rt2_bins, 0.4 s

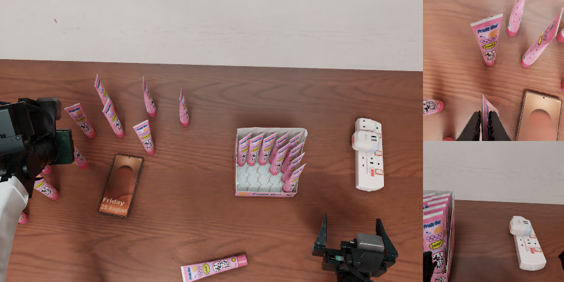R 242 -267 196, 99 -12 -6, -11 -98 15, 96. L 404 343 192, 63 6 -78, 9 -100 0, 5. Camera 75 -4 878, 44 2 -90, 4 -100 0

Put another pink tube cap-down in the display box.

0 128 128 128 128 128 128 0 125 114 128 128 127 118 255
